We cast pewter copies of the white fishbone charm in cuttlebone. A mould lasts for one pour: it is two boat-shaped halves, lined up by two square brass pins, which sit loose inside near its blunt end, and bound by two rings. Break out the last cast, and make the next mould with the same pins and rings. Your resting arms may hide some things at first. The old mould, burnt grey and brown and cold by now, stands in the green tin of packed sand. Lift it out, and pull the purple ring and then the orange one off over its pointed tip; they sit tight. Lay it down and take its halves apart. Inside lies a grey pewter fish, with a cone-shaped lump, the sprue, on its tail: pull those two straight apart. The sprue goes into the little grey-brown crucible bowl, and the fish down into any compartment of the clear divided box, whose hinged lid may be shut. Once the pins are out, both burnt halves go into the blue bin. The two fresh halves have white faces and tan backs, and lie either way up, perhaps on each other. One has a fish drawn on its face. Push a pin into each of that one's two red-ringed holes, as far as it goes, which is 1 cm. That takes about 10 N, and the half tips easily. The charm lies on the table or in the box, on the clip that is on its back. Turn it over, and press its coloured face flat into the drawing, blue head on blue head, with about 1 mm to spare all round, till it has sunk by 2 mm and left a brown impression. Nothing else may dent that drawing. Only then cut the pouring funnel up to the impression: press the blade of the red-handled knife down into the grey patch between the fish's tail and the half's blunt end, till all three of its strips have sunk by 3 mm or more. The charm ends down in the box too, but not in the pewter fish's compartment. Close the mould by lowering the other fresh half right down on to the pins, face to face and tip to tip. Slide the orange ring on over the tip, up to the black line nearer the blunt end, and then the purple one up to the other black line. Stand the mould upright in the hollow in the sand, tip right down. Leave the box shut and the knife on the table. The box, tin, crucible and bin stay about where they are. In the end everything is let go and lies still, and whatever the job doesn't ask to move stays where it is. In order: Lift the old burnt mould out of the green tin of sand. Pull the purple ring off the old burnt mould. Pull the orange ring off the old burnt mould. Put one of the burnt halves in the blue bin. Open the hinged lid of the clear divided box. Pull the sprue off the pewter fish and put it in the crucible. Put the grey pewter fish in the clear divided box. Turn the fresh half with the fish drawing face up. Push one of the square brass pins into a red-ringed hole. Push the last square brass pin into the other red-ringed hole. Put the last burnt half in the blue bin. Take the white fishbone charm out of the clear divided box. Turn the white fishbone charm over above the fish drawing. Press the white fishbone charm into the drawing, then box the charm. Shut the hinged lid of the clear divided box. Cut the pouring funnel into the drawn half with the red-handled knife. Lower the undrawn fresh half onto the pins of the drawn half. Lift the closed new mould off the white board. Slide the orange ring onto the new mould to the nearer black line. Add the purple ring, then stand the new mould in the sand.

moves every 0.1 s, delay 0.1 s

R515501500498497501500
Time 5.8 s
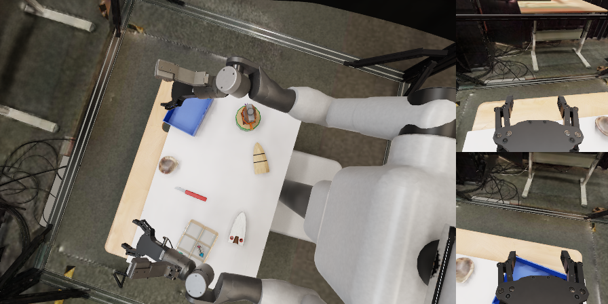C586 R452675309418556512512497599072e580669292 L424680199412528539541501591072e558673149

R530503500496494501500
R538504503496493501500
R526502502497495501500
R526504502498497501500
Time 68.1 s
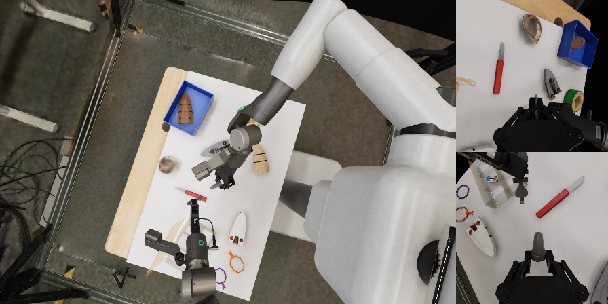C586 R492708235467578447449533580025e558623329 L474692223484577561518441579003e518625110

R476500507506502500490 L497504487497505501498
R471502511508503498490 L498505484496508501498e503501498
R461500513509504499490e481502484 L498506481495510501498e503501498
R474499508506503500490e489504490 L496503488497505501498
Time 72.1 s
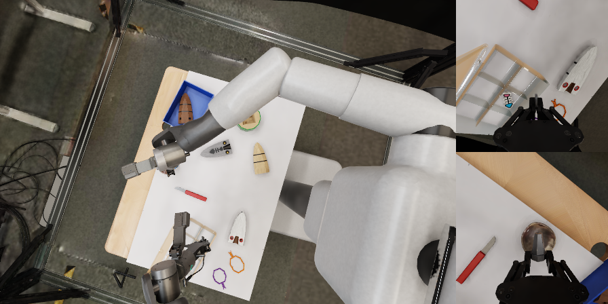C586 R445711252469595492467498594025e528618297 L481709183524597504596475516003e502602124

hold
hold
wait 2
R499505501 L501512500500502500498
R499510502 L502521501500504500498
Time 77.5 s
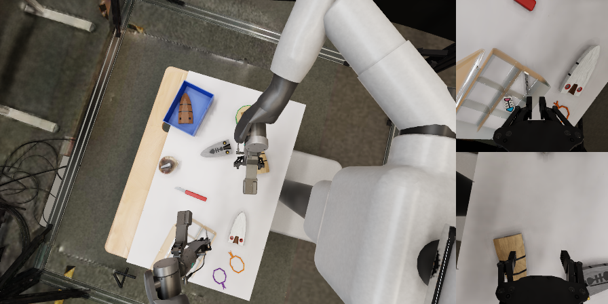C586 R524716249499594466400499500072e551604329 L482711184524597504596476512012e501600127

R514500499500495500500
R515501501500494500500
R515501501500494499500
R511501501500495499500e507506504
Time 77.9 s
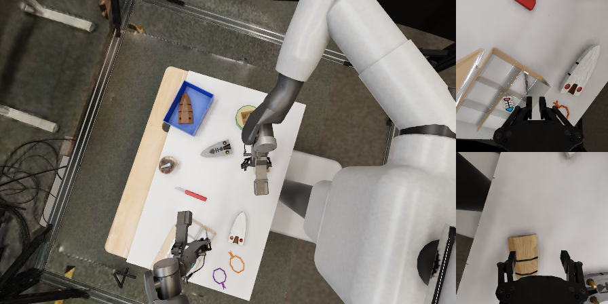C586 R530716249503594466400500492072e553605330 L482711184524597504596476512012e501600127

R508500501500496500500e508508505
R508500499500497500500
R508500499500497500500
R508501500500497500500
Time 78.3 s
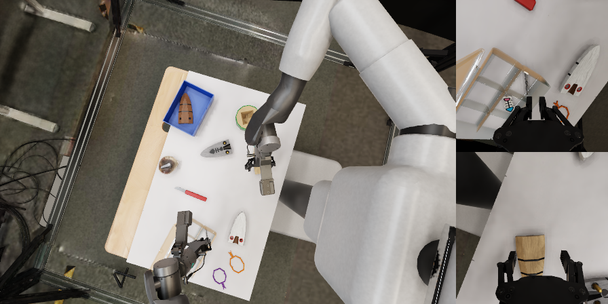C586 R533716249504594466401499487072e554607331 L482711184524597504596476512012e501600127

R508501501500497500500
R505500501e506506503
R502500501e506506503
hold
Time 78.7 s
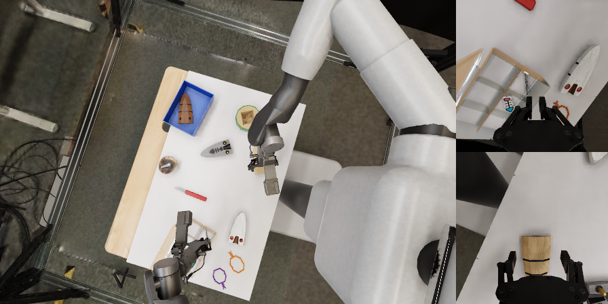C586 R535716249505594466401499484072e555607332 L482711184524597504596476512012e501600127

hold
hold
R500509500
R501517499
R502519499
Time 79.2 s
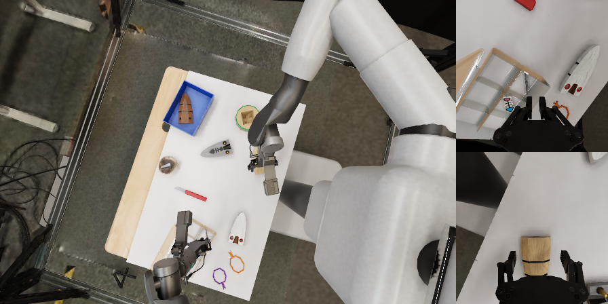C586 R535718248505594466401499484072e555609332 L482711184524597504596476512012e501600127

R502516499
R501511500
R501509500e503511499
R500508499e503512499
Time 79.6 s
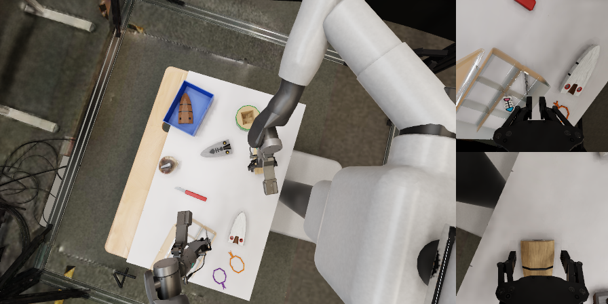C586 R536723248505594466401499484072e554612330 L482711184524597504596476512012e501600127

R500508499
R499508499
R499508499
R500506499
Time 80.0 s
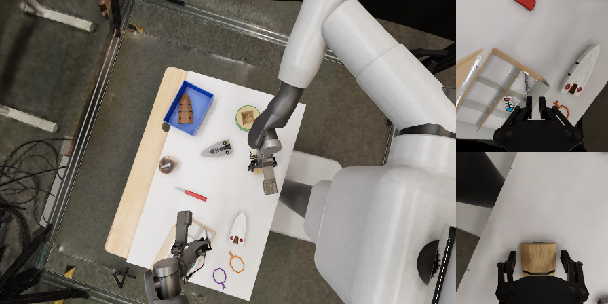C586 R536726248505594466401500484072e554615330 L482711184524597504596476512012e501600127

R500504499500499500460
R500502499500499500460
R500501500501500500460
R500501500500500500460
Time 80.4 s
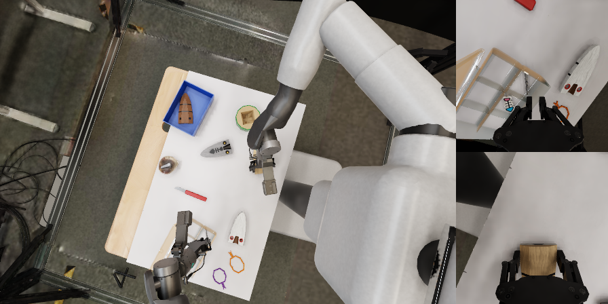C586 R536727247505594466401500483058e554616329 L482711184524597504596476512012e501600127

R500501500500500500460
R500501501500500500460
hold
hold
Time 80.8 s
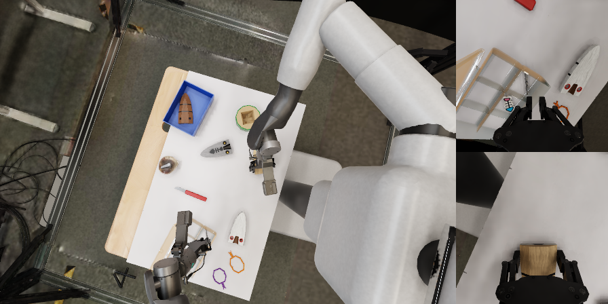C586 R536727247505594466401499483058e554615329 L482711184524597504596476512012e501600126

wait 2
R500486501 L504496505506497498540
R500471501 L508493511512493496540
R498475498 L505495504509493497540
R495480496494505499490 L505495503509493497531
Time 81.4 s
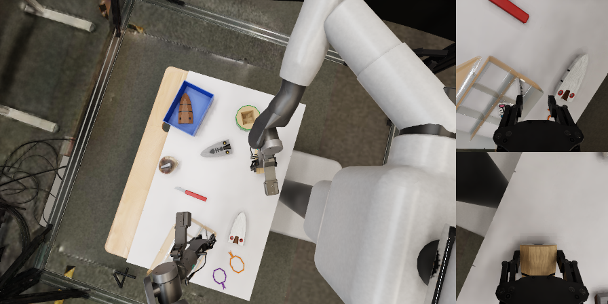C586 R536722248506594467401500483058e556613331 L483710187527595514595471513048e503601123

R495480495489509498490 L508493509513491496519
R490481494486512498490 L509492509515489495509
R491485493485512498490 L509492508516489495500
R491488494486513497490 L508492508516489495500
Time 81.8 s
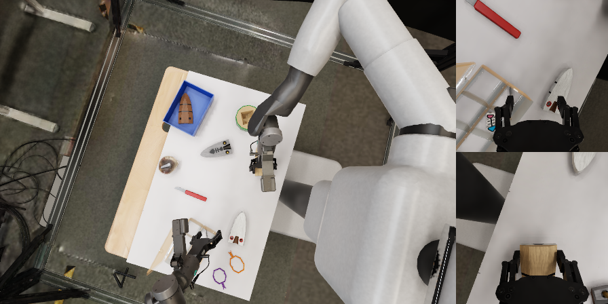C586 R534714245503586449400502498058e565612336 L487706193530588538591462518072e508603116

R492488495486513497490 L508492508515490494500
R491488495485513498490e525507507 L509492508515490494500
R491489495485513497490 L508492508515489495500
R491489495485513497490 L509493507515489495500
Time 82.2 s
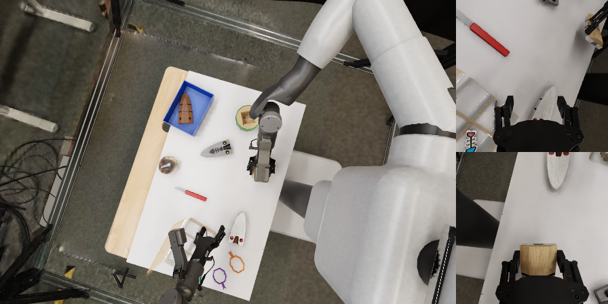C586 R531709242496573432401508515058e573614339 L491702198529574560584450520072e514606109

R491488495486512498490 L509492507515490495500
R492488496486512497490 L509492507515490494500
R492488495485513497490 L509492507515490494500
R492489496485513497490 L509493507514490494500e515512490
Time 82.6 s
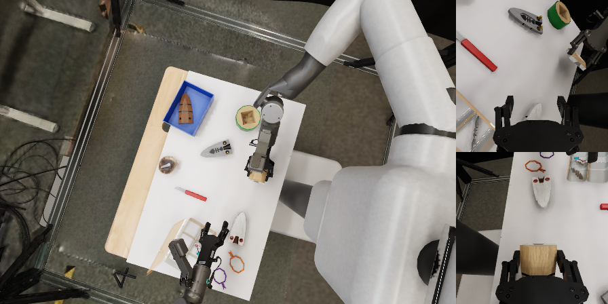C586 R528704240487560421405515528058e579616340 L493699203526559577579441519072e518609106

R493489495486512497490 L510493507514490494500e514512491
R491489496486513497490 L510492508515490494500
R491489495485513497490 L510493507515490494500
R491489497485512497490 L509493506515490495500
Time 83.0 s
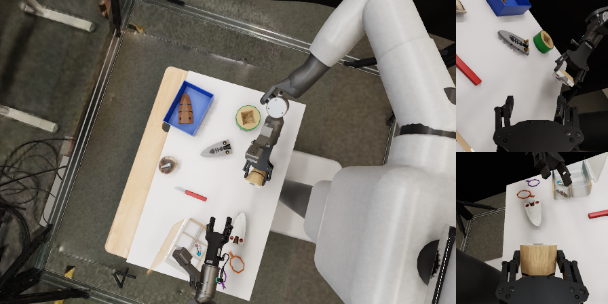C586 R525699238474543414412526540058e582618340 L497695208518538591571432514072e522614104

R490489497485511497490 L510494506514490495500
R488489497484509496490 L510494507514490494500
R488489498483508496490 L512493510515491494500
R485489500483508497490e501518494 L513494512515492494500
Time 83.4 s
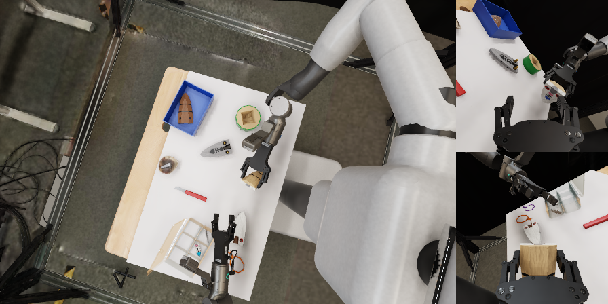C586 R520694236461521411421543545058e583624338 L500691212504514599564423508072e524619104

R485489500483508496490e500519493 L512494512515492494500
R483489500483508496490 L512493511515492494500
R484489499483507497490 L512493511515491495500
R484489500482507497490 L511493512515491495500
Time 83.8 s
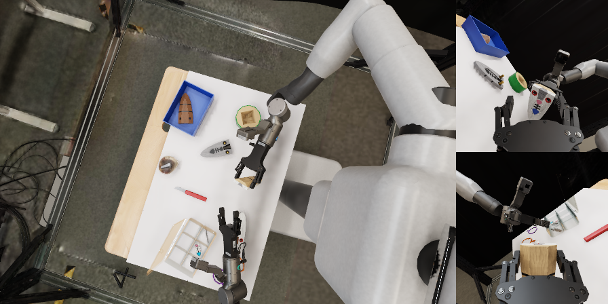C586 R514689236452502412429558540058e582631335 L503687217491492599558418498072e524627107

R484489500482507497490 L512493512516492494500
R483489500483508497490 L508496507509496496500e509520505
R484489500483508496490 L505501503e508509500
R484488500483507496490
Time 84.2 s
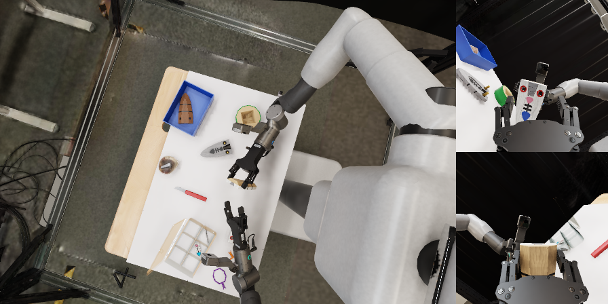C586 R508685237443485419435569532058e580637331 L507685220484479597554416490072e526635110

R484488501483507497490 L500501497
R485489501484507498490e504521486 L500501497
R488491500486506498490e505518487 L500500498
R489493500489505497490 L499500498
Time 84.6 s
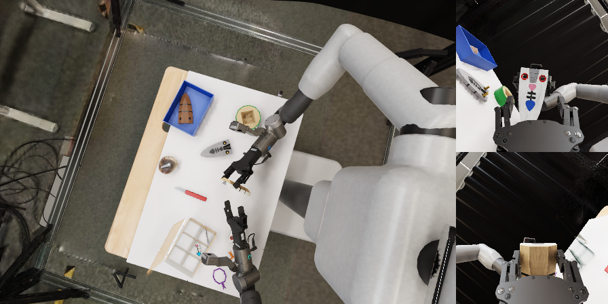C586 R502681237435470430441578521058e581645327 L507685221484479596554416490072e526635110

R493495500494503499490 L499501498
R495496500495502500490 L499501498
R494495501494503499490
R493494501493503498490
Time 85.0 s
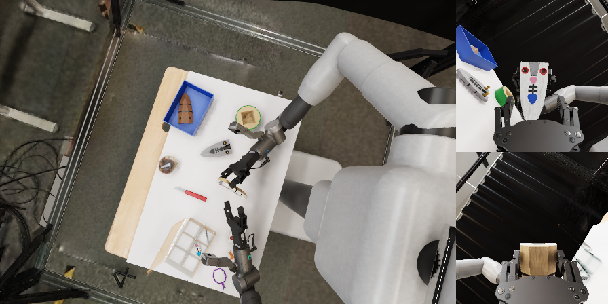C586 R499679237431464437444582515058e581649323 L506685220484479597554416491072e526635109

R493494500492503499490
R493494500492503499490
R496497500496502499490
R498498500
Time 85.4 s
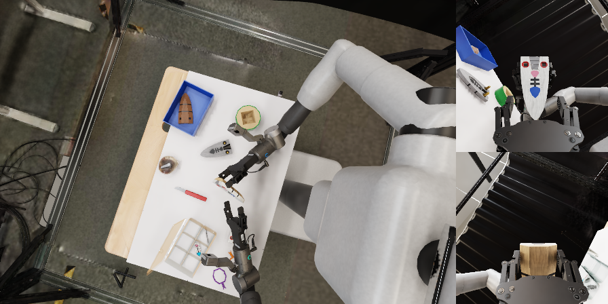C586 R497677237428460443446584509058e581651321 L506685220484479597554416491072e526635109

R499498500
R499498500
R499498500
R499498500
R499498500
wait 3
L498497508
L497496514
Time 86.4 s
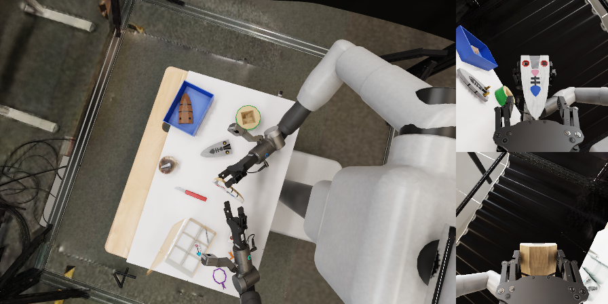C586 R497677237428460443446584509058e581651321 L506685220484480597554416491072e526635110

L498494517
L500493518
L501494514501502500500
L501495512
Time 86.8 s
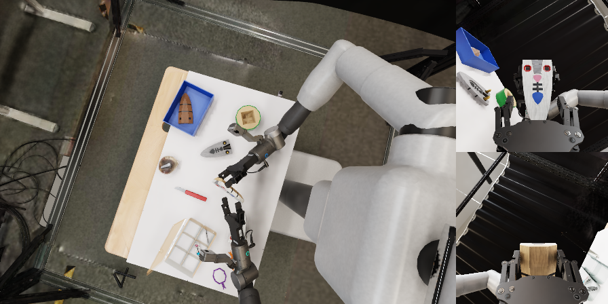C586 R497677237428460443446584509058e581651321 L504684224484481597554416492072e525635111

L501496512
L502496513
L502495513
L502495513
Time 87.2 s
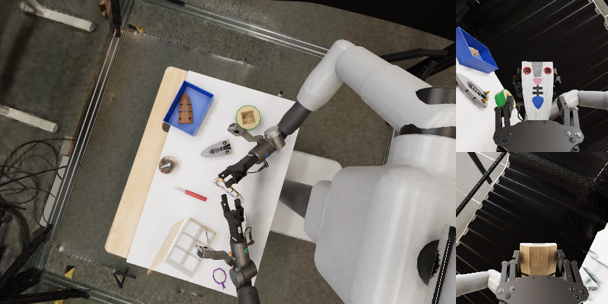C586 R497677237428460443446584509058e581651321 L504684227484481597554416492072e524636112

L502496510
L503497508501501500460
L502497506501501500460
L503497506501501500460
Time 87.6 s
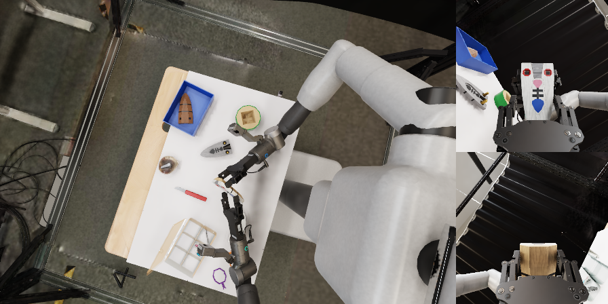C586 R496677238427461444447584510058e581651321 L504683228484480597554416492050e524636112

R501499499 L502499505501501500460
L502499505501501500460
R502499499 L502499504501501499460
R502499499 L502499504
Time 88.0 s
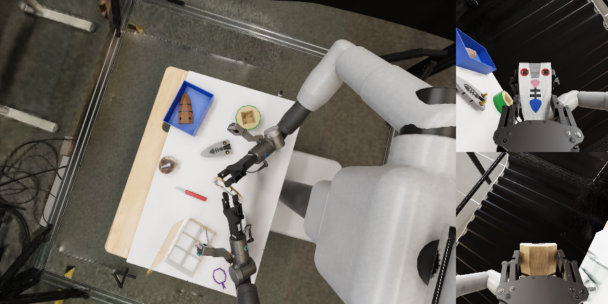C586 R496677238427461444447584510058e581651321 L504683229485480597554416491050e524636113

R502499499 L502499504
R501499499 L502499503
R501499498 L502499503
R501499498 L502499503
R501499498 L502499503
R501499498 L502499503
R501499498 L502499503
R501499498499499500514 L502499503
R501499498499499500512 L502499503
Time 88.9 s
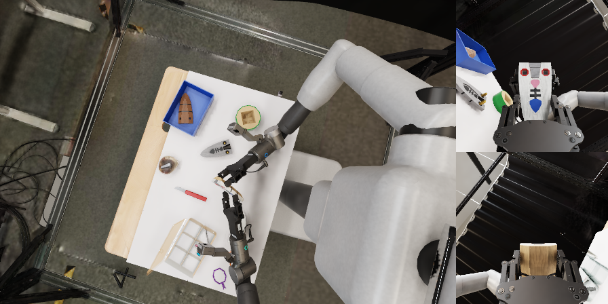C586 R496677238427460444447584510059e581651321 L504683229485480597554416491050e524637113

R501500498500499500511 L502499503
R500502502
R500502502
R500502501
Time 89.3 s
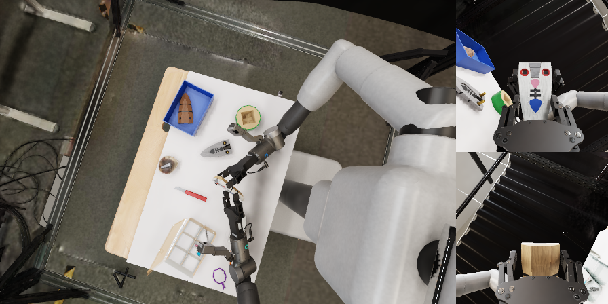C586 R497676237428460443446584509070e581651321 L504683230485480597553416490050e523637113

hold
R506505506
R511508510
R513510511
R508506506
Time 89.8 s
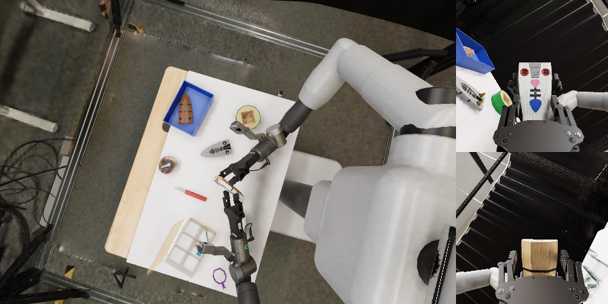C586 R500678240428460443446584509070e583651322 L504683230485480597553416490050e523637113

R506505505
R506504506e510503499
R507505506e512503499
R505504506
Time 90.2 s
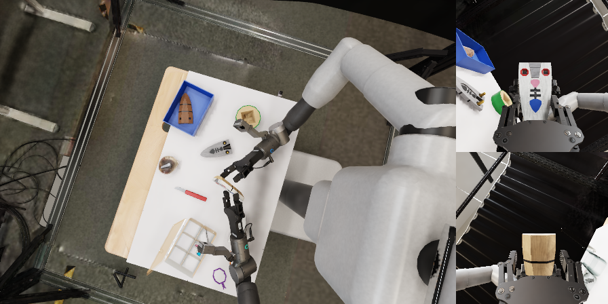C586 R503680242428460443446584509070e586651322 L504683230485480597553416490050e523637113

R505504505
R505504505
R505504505
R503502504
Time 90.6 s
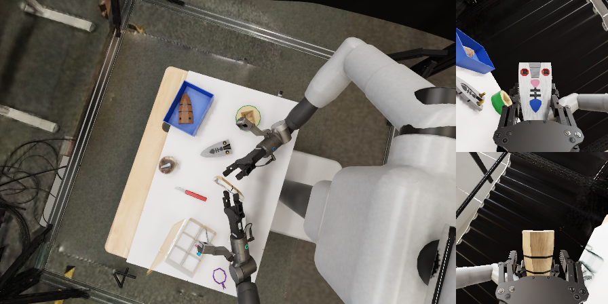C586 R505681243428460443446584509070e588651322 L504683230485480597553416490050e523637113

R501501502
hold
hold
hold
R499505503506498497460 L502508502493499505490
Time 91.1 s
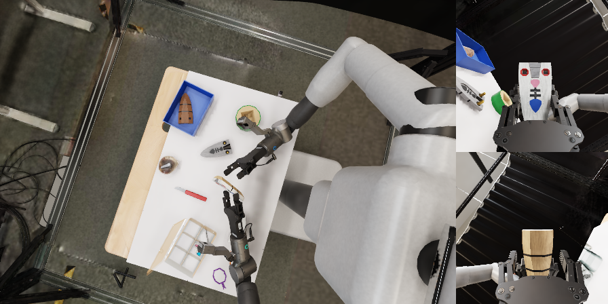C586 R505681244428460443446584509070e588649324 L504683230485480597553416490050e523636113

R499509505513496493460 L504516503486499509490
R498509507517495492462 L504517501484500511490
R499508506516495492481 L501518498484499511490
R499508506516495493492 L501518499484499511490
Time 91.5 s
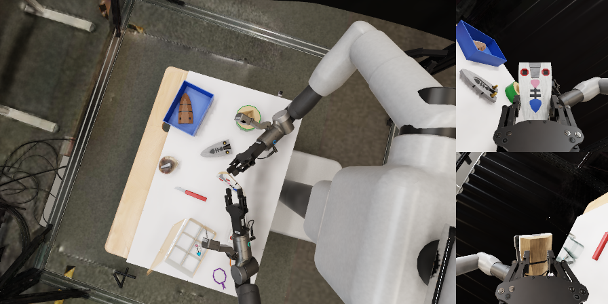C586 R504686246428482433455586524021e589641330 L507690233487498599565424507050e522633112

R499509506516494492500 L502519499483499511490
R498508506516495492500 L502518499483499511490
R497506506516495493500 L504518500484500510490
R498506505516495493500 L505518500484500510490e502497497
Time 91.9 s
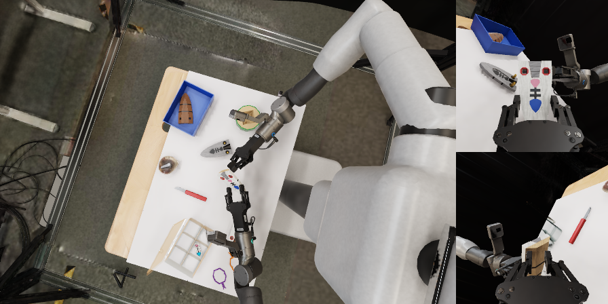C586 R504692248433508426464584542020e590631336 L509698234484519597575439524050e520630111

R497507506516495493500e507483507 L505519501484500510490e502499498
R498507505516494493500e506486506 L505518501484500510490
R496505507516495493500 L504518501484500510490
R496505507516495493500 L506516504485500510490
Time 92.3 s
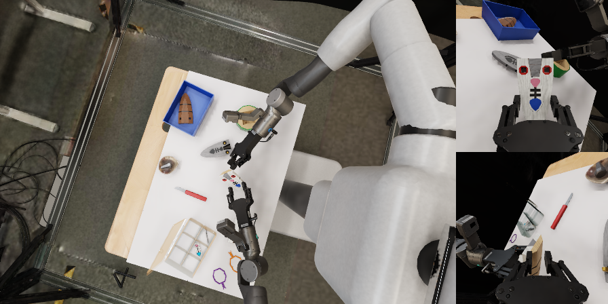C586 R504697251442534426470576558020e591625339 L510706234479539590583458537050e520630112

R496506506516495493500 L506516505485500510490
R496507506516495493500 L507517506484501510490
R496507507516495494500 L506516506484501511490
R496506507516494494500 L506516506485501511490
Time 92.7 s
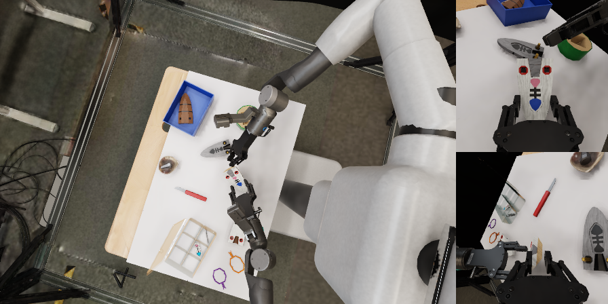C586 R504701255452557433474563573020e589621340 L512714235472555578588482545049e517634117

R496506505516494493500 L506517505485500510490e496517519
R495506505516495493500 L506522504489500507490e500520518
R496506504516495493500 L505527504493501505490
R496502501509496496500 L501520500496500503490
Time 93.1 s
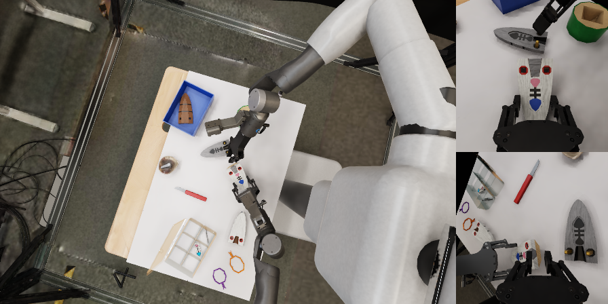C586 R503706258465577447475548584020e583621339 L514722238465563570589499546049e515639124

R496502501509496497500 L501512497
R497509507514496494500 L500505496
R496509506516495492500 L500505496
R496508506516495492500 L500505496
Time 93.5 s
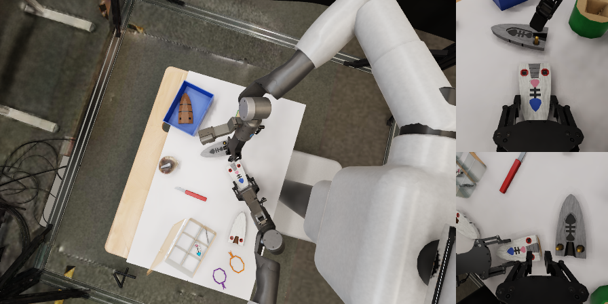C586 R503709260476588459474534590020e575622337 L514723238464563569589500546049e515641126

R496508506516495493500e471509487 L500505496
R496510507516494493500e470508485 L500505496
R496505503509497496500 L500505496
R497504503508498496500 L500505496
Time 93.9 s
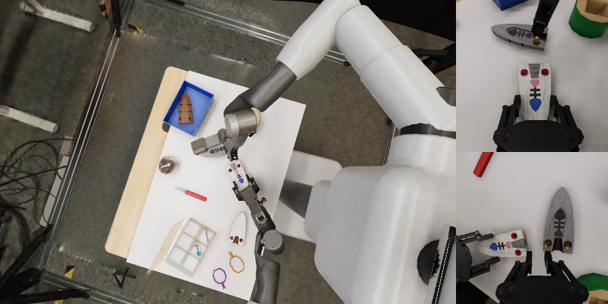C586 R502712262487596476470519594020e564624332 L514723238464563569589500546049e515641126

R499506505510497495500 L500505496
R497506503510496495500 L500505496
R497506505510497495500 L500505496
R497506505510497496500 L500505496
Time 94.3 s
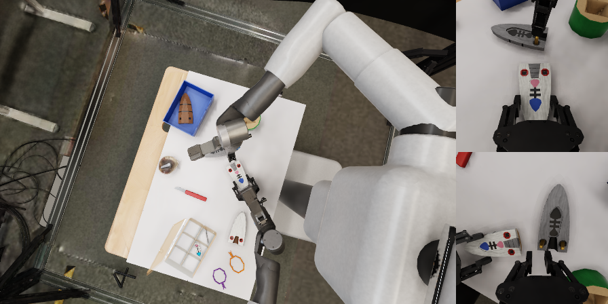C586 R502714264495599489468508594020e556623328 L514723238464563569589500546049e515641126

R498506505510496496500e474489485 L500505496
R499505504508497496500e478487488 L500505496
R497502504505499499500 L500505496
R498500502 L500505496
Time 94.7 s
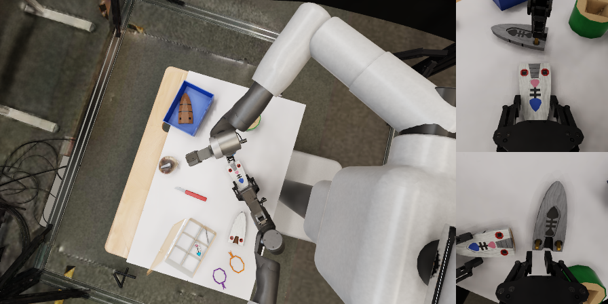C586 R502716265500600500465500594020e549621324 L514723238464563569589500546049e515641126

L500505496
L500505496
L500505496
L500505496
L500505496
L500505496
L500507496
L500508496
L500509496
L500500500500500500490
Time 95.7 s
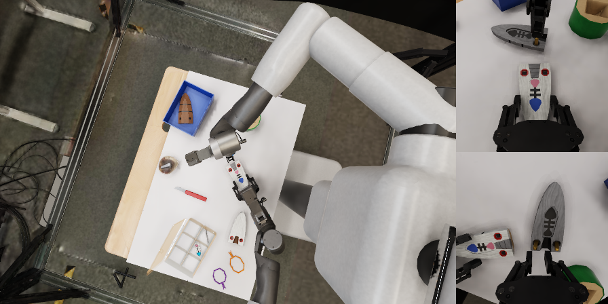C586 R502716265500600500465500594020e548621323 L514723238464562569589500546049e515641126

L500500500
L500500499
hold
hold
